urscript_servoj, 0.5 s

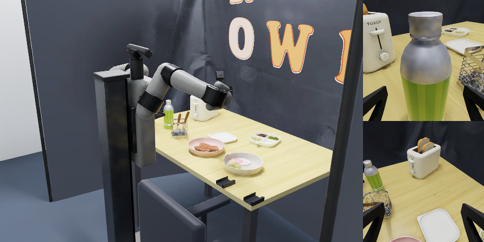R joints -54 70 -59 -129 66 4 -11, 491 -17 316, 49 83 -26, 86 -50 0, 89. L joints -19 84 -68 -80 88 -63 -50, 418 406 105, 81 -57 -9, -58 -82 0, 89. Torso joints 560. Base. Camera -732 -1449 843, 54 77 -34, 82 -57 0
servoj([-0.9421, 1.2211, -1.0283, -2.2576, 1.1542, 0.0699, -0.1892]) # right
rq_move(4) # right
servoj([-0.3370, 1.4577, -1.1952, -1.4016, 1.5398, -1.1024, -0.8683]) # left
rq_move(4) # left
set_torso([0.560])
set_base([0.000, 0.000, 0.0000])

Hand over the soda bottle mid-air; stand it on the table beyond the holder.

rq_move(0) # right
servoj([-0.3257, 1.5597, -1.2174, -1.4568, 1.6123, -1.1313, -0.9402]) # left
rq_move(0) # left
set_base([0.000, 0.000, 0.0017])
